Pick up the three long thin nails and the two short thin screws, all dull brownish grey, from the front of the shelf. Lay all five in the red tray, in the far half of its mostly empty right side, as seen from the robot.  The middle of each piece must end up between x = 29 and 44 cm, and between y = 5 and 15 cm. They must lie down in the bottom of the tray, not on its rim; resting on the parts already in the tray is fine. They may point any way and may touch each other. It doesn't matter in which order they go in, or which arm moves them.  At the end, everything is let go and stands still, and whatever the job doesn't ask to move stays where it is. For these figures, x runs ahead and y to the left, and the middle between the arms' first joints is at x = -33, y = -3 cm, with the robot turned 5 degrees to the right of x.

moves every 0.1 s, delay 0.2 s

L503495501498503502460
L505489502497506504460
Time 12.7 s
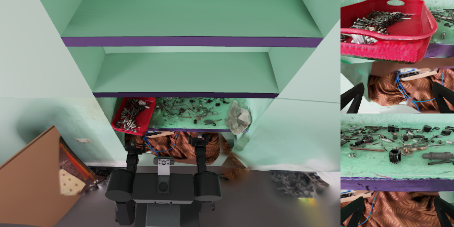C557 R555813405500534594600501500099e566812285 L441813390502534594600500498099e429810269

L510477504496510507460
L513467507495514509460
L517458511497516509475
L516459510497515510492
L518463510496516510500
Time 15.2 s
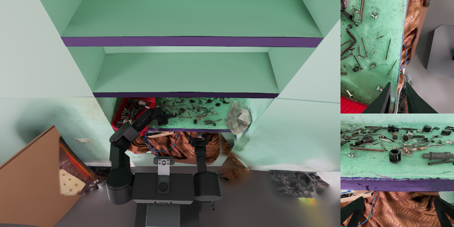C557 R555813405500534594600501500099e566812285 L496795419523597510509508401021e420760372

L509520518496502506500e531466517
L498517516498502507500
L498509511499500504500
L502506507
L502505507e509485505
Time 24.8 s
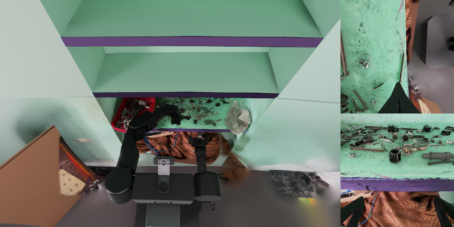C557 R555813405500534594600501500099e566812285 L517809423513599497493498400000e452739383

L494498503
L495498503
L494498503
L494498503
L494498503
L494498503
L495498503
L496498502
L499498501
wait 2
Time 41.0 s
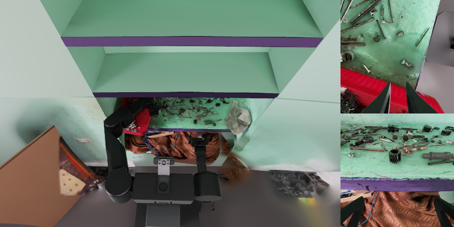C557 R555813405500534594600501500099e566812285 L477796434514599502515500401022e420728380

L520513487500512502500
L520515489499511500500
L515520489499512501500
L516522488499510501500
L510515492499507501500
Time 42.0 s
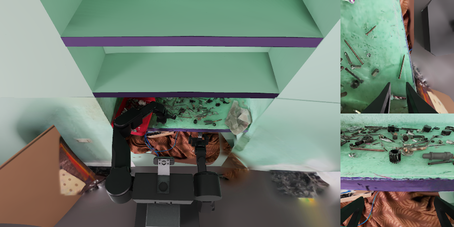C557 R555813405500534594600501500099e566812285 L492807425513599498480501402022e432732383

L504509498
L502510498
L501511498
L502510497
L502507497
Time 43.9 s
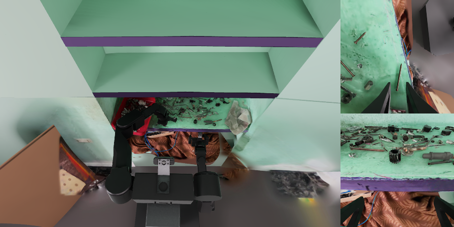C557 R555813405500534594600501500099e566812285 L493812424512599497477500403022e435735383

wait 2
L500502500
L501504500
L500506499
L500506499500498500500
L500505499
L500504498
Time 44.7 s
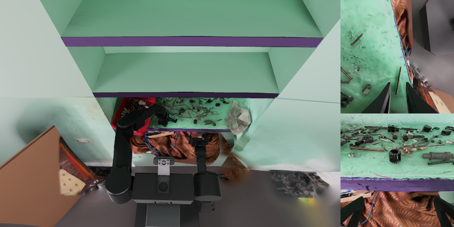C557 R555813405500534594600501500099e566812285 L494814424512599497477500403022e436735383

L500504499
L499505500
L500505500
L500505500
L500500500
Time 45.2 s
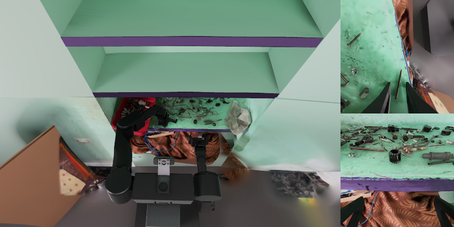C557 R555813405500534594600501500099e566812285 L494816424512599498478500402022e436737382

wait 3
L500501500
L500503500
L500503500500500500478
L500502500500500500477
L499501500500500500491
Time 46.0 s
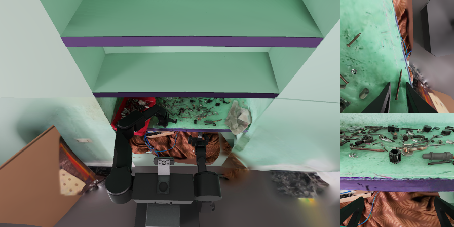C557 R555813405500534594600501500099e566812285 L494816424512599497478500402016e436737382

L498500499
L498500499
hold
L498496499
L498493499
L498487500
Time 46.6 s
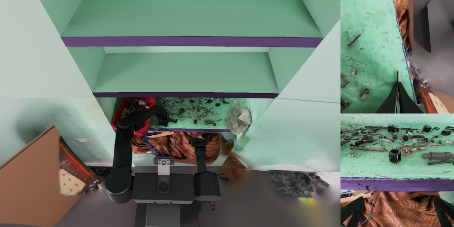C557 R555813405500534594600501500099e566812285 L494816424512599498478500402002e436737382

L499482501
L497481503
L494478507
L492480508
L493484506
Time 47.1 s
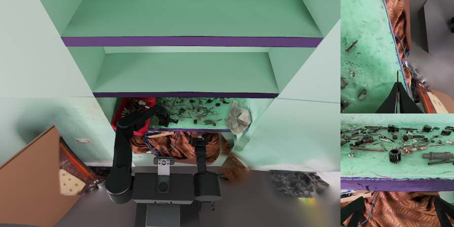C557 R555813405500534594600501500099e566812285 L495813422512599496477498403002e436736382

L495488504
L496489505
L496490505
L496490505
L496490505
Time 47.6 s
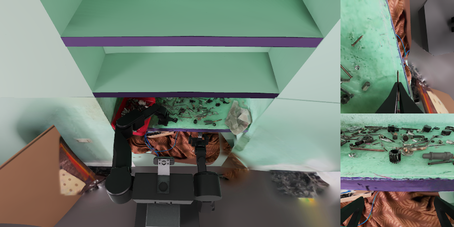C557 R555813405500534594600501500099e566812285 L494811422512599496477499403002e434734383

L496490505
L496490505
L496490505
L497493505
L499497502
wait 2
L496496503500497499498
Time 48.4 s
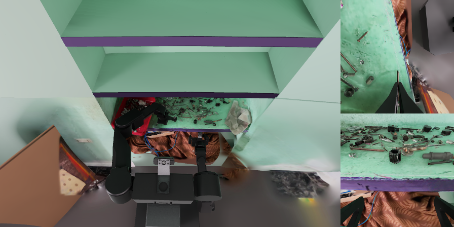C557 R555813405500534594600501500099e566812285 L493809423512599497478500403002e433733382

L492492505500494499498
L482485512501488500498
L477479516501485499498
L473476518502483499498
L472475519501482499498
L473478517501483499498
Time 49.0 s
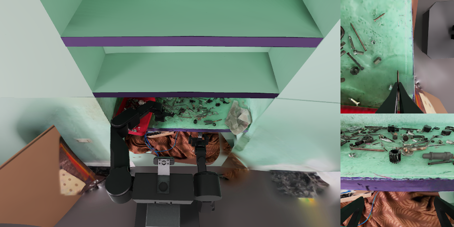C557 R555813405500534594600501500099e566812285 L486803428513599499497500400002e427730382

L474480519502483499498
L482487511500489499498
L480489512500489499498
L477489517501485499498
L477490515501487500498
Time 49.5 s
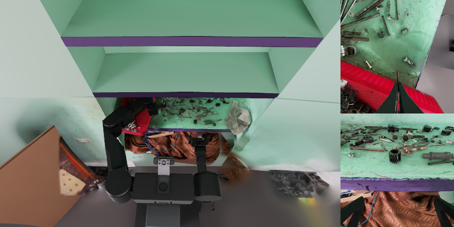C557 R555813405500534594600501500099e566812285 L474795436514599503524500403002e418726379

L473492517501486499498
L473495519501484499498
L476497516500487499498
L474502516500486499498
L472506519501483499498
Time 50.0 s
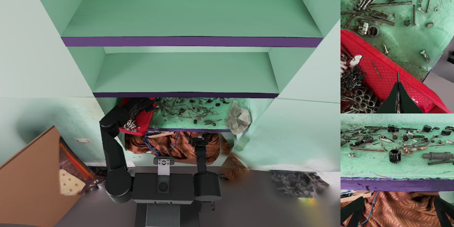C557 R555813405500534594600501500099e566812285 L464792443514599507546500411002e415725378

L472519516500481499498
L475529512499481499498
L485539503498484499498
L493539498498488500498
L499532497498492500498
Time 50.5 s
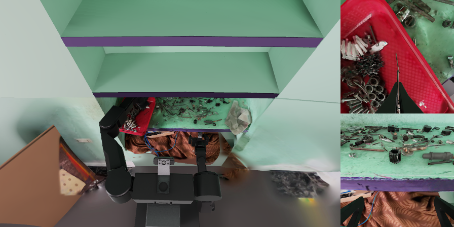C557 R555813405500534594600501500099e566812285 L452796452512598514570501429002e414727378

L499521498499495500498
L501519498
L503519497499499500498
L503520497
L504519496
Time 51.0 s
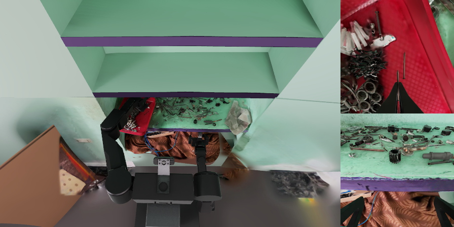C557 R555813405500534594600501500099e566812285 L449805453512598515578500438002e414732377

L504517497
L504516497498500501498
L504517497
L505517496
L504516496
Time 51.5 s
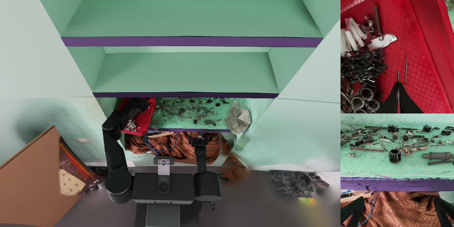C557 R555813405500534594600501500099e566812285 L449809453512598515579500439002e416735378

L503513496499500501514
L503511496499500501512
L504510495499501501509
L503510496
L503510495
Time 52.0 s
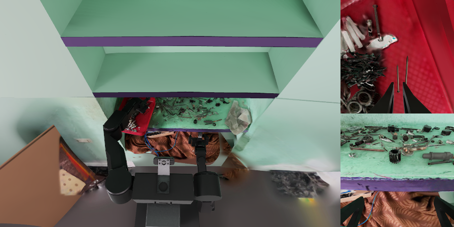C557 R555813405500534594600501500099e566812285 L449810453512598515580500440013e417736378

L503510495
L503510495
L503510495
L503510495
L503510495
L503508496
L504504498
L504501500
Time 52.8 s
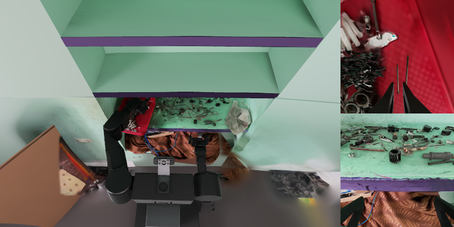C557 R555813405500534594600501500099e566812285 L449812452511598514580500440013e417736378

L503501500
L502501500
hold
hold
L502501500
hold
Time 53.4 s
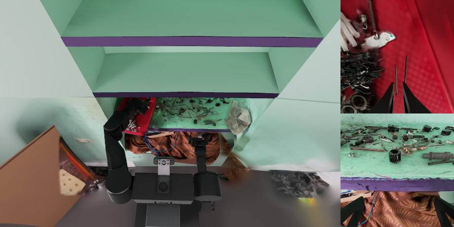C557 R555813405500534594600501500099e566812285 L450813452511598514579500439013e417737378

hold
hold
hold
L500494499
L500488500
L500472501500497499500
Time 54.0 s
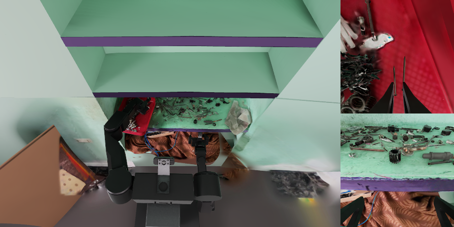C557 R555813405500534594600501500099e566812285 L450813452511598514579500439013e417736378

L500458502501493499500
L505446504503492498508
L509444504504491497508
L522457498503491497500
L530469493502492497500
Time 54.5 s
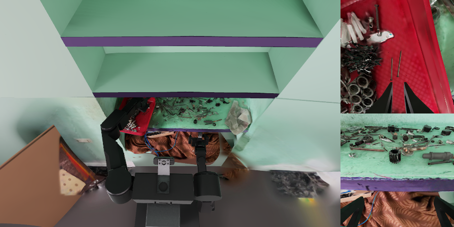C557 R555813405500534594600501500099e566812285 L452802451508599513586500448018e414733377

L536480491502493498500
L538486491502493498500
L543489491502495498500
L544493489502495498500
L541497489501493498500
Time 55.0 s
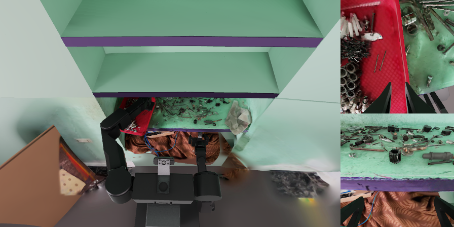C557 R555813405500534594600501500099e566812285 L464794447505598517594500466020e415730378

L539500488500493498500
L529502491500497498500
L528504490500497498500
L528505491501491499500e521501505
L538506487501492499500e528503506
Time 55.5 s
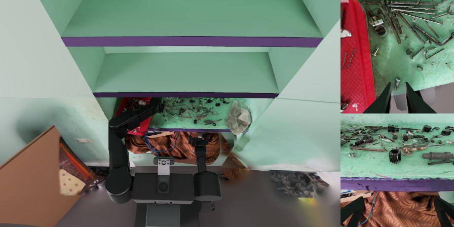C557 R555813405500534594600501500099e566812285 L481794442505598518598499479020e426732381

L530503488
L527505491500497499500
L526509491500491499500
L534512488500491498500
L528506491500496498500
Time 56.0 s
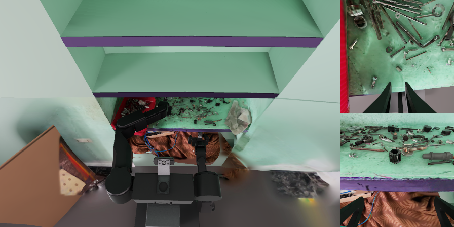C557 R555813405500534594600501500099e566812285 L494797437502598520600499493020e436734383

L520509495499495499500
L514511500500491499500
L514515499499492499500
L517511495499496499500
L509509500500496500500
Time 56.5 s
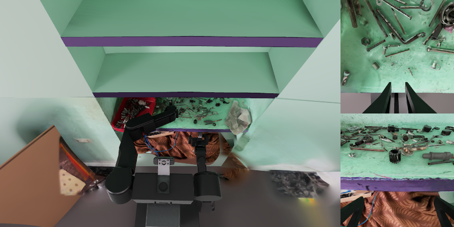C557 R555813405500534594600501500099e566812285 L506803433501598521600498504020e448740382

L503509503500496500500
L501510503500496499500
L502508501
L502506501
L502504502
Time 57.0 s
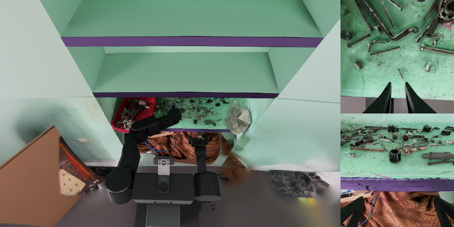C557 R555813405500534594600501500099e566812285 L511809432501598521600497508020e454744381

L501505502
L500506502
L500506502
L500502502
hold
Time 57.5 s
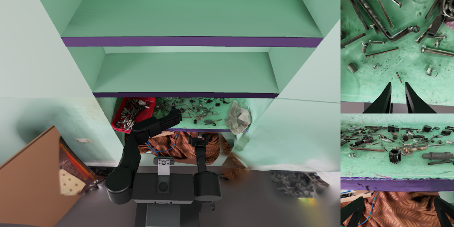C557 R555813405500534594600501500099e566812285 L512812432501598521600497509020e456746381

L499498502
L499498502
L499498502
L499498502
L499498502
L499499502
L499499501
hold
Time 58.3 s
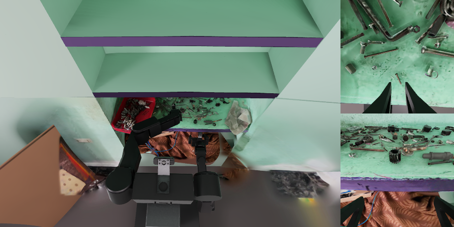C557 R555813405500534594600501500099e566812285 L512812432501598521600497509020e456747381

hold
L500501502500498500500
L500503502
L500506502500497500500
L501507501
L501507499
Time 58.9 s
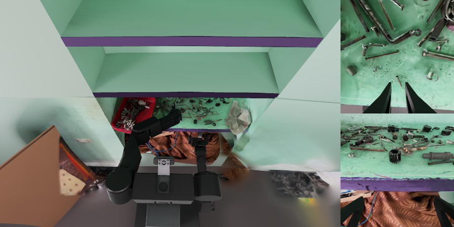C557 R555813405500534594600501500099e566812285 L512812433501598521599497511020e457747380

L501506499
L501506499
L501506499
L501506499
L501506499
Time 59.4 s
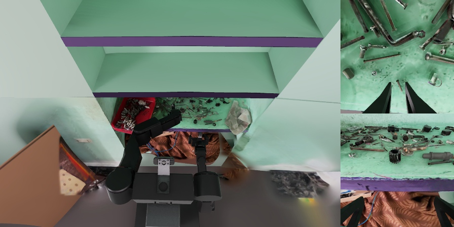C557 R555813405500534594600501500099e566812285 L512815433500598521599497513020e458748380

L501506498
L501506498
L501507498
L501509498
L500500500
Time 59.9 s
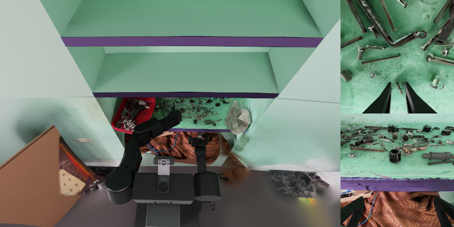C557 R555813405500534594600501500099e566812285 L512816434500598522599497513020e458749380

L500500500500500500500
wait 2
L500502500
L500504500
L500504499500500500479
L500504499499500500479
L500504498499500500493
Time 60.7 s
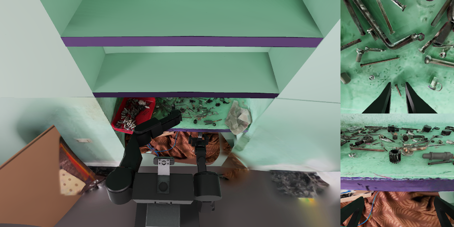C557 R555813405500534594600501500099e566812285 L512816435501597523599496513014e458749380

L500503498
L500503498
L500503498
L500500498
L500496498
L499490499
L497484501
L496482503
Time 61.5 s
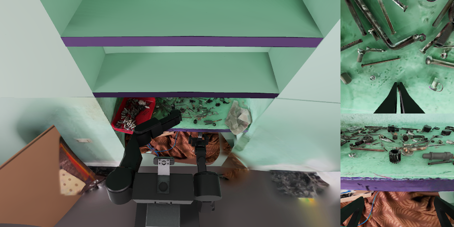C557 R555813405500534594600501500099e566812285 L512816434500598522599497513004e458749380

L493479507
L489483508
L490487507
L494491505
L495493505
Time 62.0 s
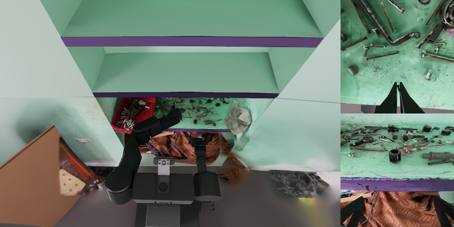C557 R555813405500534594600501500099e566812285 L512811434501598521599496513004e457747381

L495494504
L495494504
L495494504
L495494505
L495494505
L496495504
L496496503
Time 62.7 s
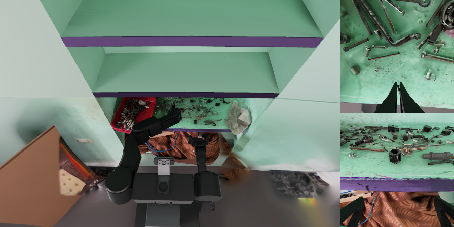C557 R555813405500534594600501500099e566812285 L511810434501598522599496512004e456746381

L496496503
L497497502
L499498501
L499498501
L499498501
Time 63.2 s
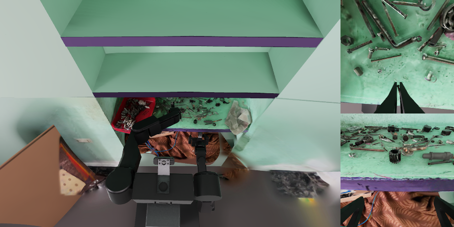C557 R555813405500534594600501500099e566812285 L511809435501598522599496513004e456745381

L499498501
L499498501
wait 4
L495498501500502500497
L490495502500503500497
L477489507501506500497
L471485509501510500497
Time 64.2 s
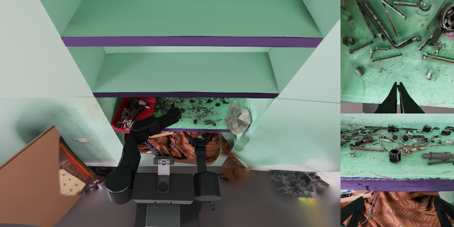C557 R555813405500534594600501500099e566812285 L509809435501598522599496511004e454744381

L478489507501505501497
L480489506501505501497
L480489504500510500497
L473484507501510500497
L461484512502508500497
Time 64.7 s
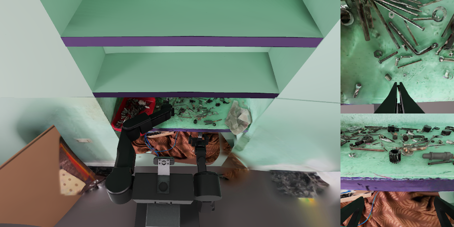C557 R555813405500534594600501500099e566812285 L498803438504598522600497497004e441740382

L465485510502509500497
L469486507501510501497
L483491505500506500497
L481492506501505500497
L475493507500509500497
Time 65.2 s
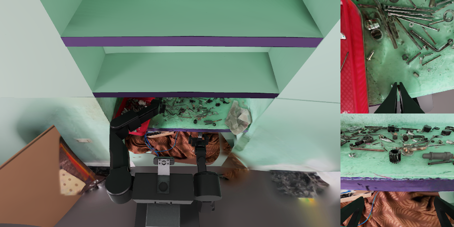C557 R555813405500534594600501500099e566812285 L482796443508597523598497480003e425734381

L461490511501508501497
L472492510
L475496509501503501497
L472499509500509500497
L464497511500508501497
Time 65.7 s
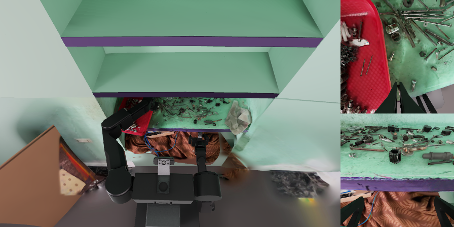C557 R555813405500534594600501500099e566812285 L471792446511597523594497466003e415730378

L452501515501504501497
L457507514501506501497
L472508509500503501497
L477517508501503501497
L480527507501508501497
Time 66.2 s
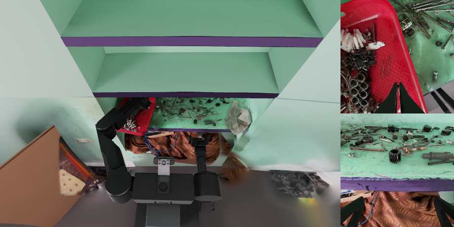C557 R555813405500534594600501500099e566812285 L457792450515597520586497449003e409728376

L480535504499505502497
L486540501498502502497
L493537497498503501497
L501527498e508517502
L504522498
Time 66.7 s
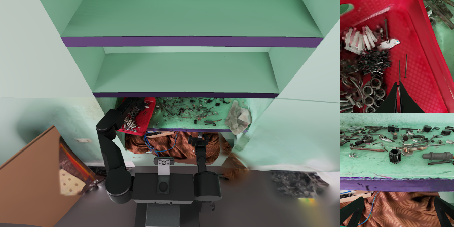C557 R555813405500534594600501500099e566812285 L448801454518596522580499440003e409731375

L507521498
L506519498
L504518498
L504518497499501501497
L504517497
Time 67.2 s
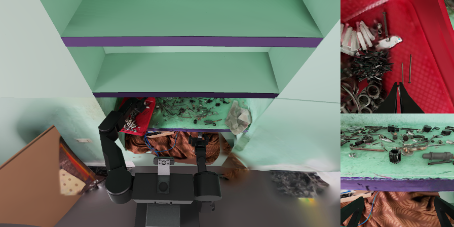C557 R555813405500534594600501500099e566812285 L447807454517596521580499440003e411735376

L506517496
L506518496
L505517496
L505515496498501501514
L504512497498501501511
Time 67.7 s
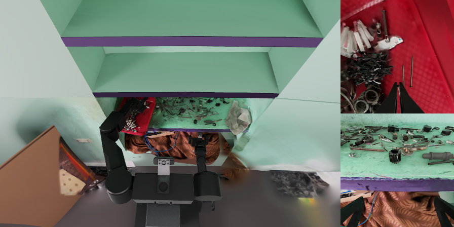C557 R555813405500534594600501500099e566812285 L447810454517596522580499439003e412736376

L505511496499501500508
L504510497
L504511496
L503511496
L504511496
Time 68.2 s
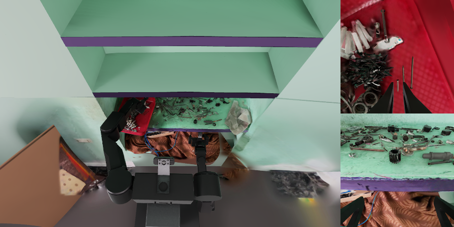C557 R555813405500534594600501500099e566812285 L447810455518596522579499439013e412736376

L504511495
L503511495
L503511495
L503511496
L503511496
L502511496
L503511496
L503511496
L504511495
L504511495
L503511496
L502511496
L503511496
L503511495
L503511496
L503511496
L503511496
L504511495
L503511495
L503511496
L503511496
L503511496
L503511495
L503511496
L503505496
L503498496
L505482496499504501500
L506470497500507501500
L508458502502508501500
L513457502502509501500
L527471497502510500500
L535481495502510501500e506497503
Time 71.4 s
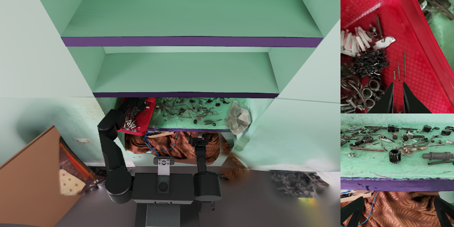C557 R555813405500534594600501500099e566812285 L450799453516597518573501432013e411731376

L528492494501507501500
L533498495501507499500
L540504492500509500500
L547505491500511501500
L548509491501511502500
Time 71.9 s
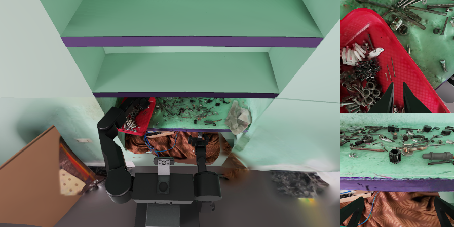C557 R555813405500534594600501500099e566812285 L459791451517597519565503424013e412728377

L544512491501511502500
L543514490500510502500
L531511493500507502500
L531515492500507501500
L531520491500508502500
